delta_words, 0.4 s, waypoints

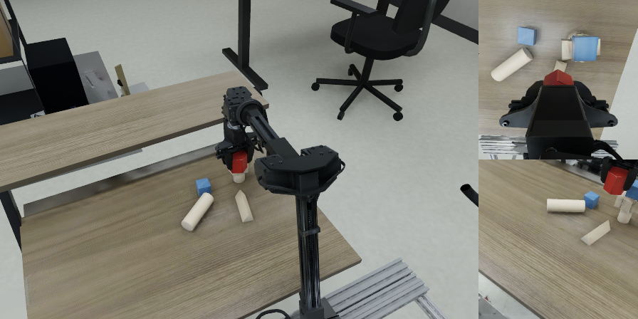R 0 538 579, 2 100 -1, 87 -1 50, 40. Camera 668, 1 68 73, 100 -1 0

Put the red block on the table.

R left 22 down 58 near 83 tipleft 1 close 5
